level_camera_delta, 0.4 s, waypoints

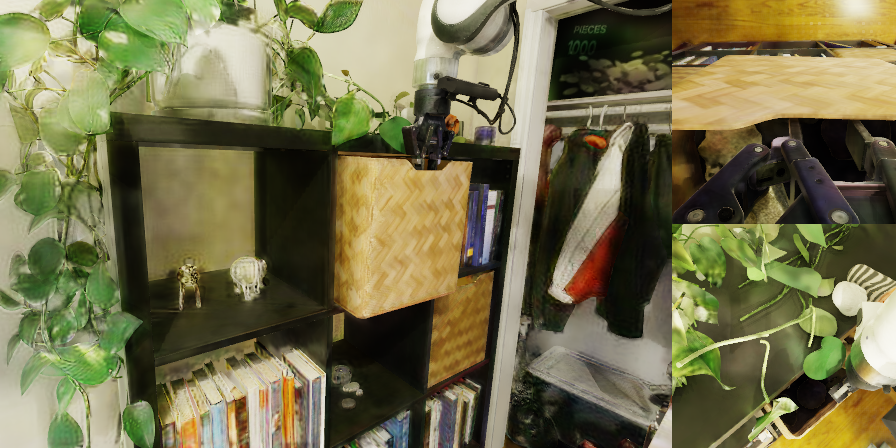R 193 20 749, -1 100 3, -82 1 -57, 38. Camera 319, 1 18 98, 100 -3 0

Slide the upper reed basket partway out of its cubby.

R536502439493497496501
